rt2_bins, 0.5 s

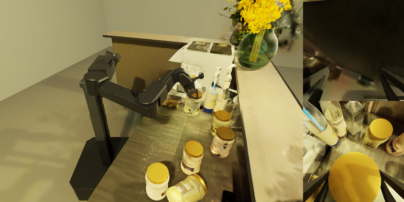R 711 -176 234, 61 0 -79, 0 -100 0, 90. L 416 257 -119, 85 8 -52, 1 -99 -14, 99. Base. Camera 436 -1052 779, 0 83 -56, 100 0 0

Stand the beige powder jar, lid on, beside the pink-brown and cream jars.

0 137 113 190 131 126 104 76 128 128 128 128 128 128 2 128 128 128
